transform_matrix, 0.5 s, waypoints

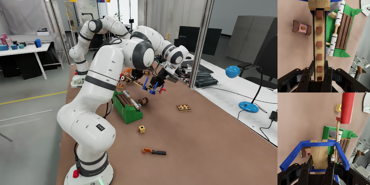R 465 -140 192, -58 14 -80, -80 -29 52, 42. L 388 42 184, -53 -16 -83, -77 -32 55, 32. Camera 53 -936 716, 30 79 -53, 93 -36 0
right matrix: 0.161 -0.801 -0.577 0.465 -0.946 -0.291 0.140 -0.140 -0.280 0.523 -0.805 0.192; gripper: 0.042
left matrix: 0.355 -0.767 -0.534 0.388 -0.933 -0.323 -0.157 0.042 -0.052 0.555 -0.830 0.184; gripper: 0.032

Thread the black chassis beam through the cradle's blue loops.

right matrix: 0.160 -0.801 -0.577 0.465 -0.945 -0.293 0.145 -0.137 -0.285 0.522 -0.804 0.193; gripper: 0.004
left matrix: 0.373 -0.767 -0.522 0.388 -0.928 -0.315 -0.199 0.034 -0.012 0.559 -0.829 0.179; gripper: 0.000
